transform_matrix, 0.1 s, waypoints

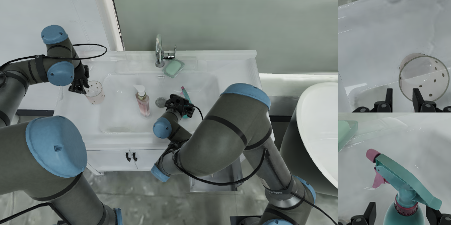R 610 -103 -38, 72 -38 -57, -47 -88 0, 69. L 597 346 120, 0 0 -100, 97 -26 0, 29. Camera 36 0 972, 46 -2 -89, -2 -100 1
right matrix: 0.508 -0.470 0.722 0.610 -0.270 -0.883 -0.385 -0.103 0.818 0.000 -0.575 -0.038; gripper: 0.069
left matrix: 0.258 0.966 -0.003 0.597 0.966 -0.258 0.002 0.346 0.001 -0.003 -1.000 0.120; gripper: 0.029

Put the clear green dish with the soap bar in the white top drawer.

right matrix: 0.507 -0.471 0.721 0.585 -0.273 -0.882 -0.384 -0.091 0.817 -0.002 -0.576 0.003; gripper: 0.063
left matrix: 0.252 0.968 -0.003 0.597 0.968 -0.252 0.001 0.346 0.001 -0.003 -1.000 0.120; gripper: 0.030
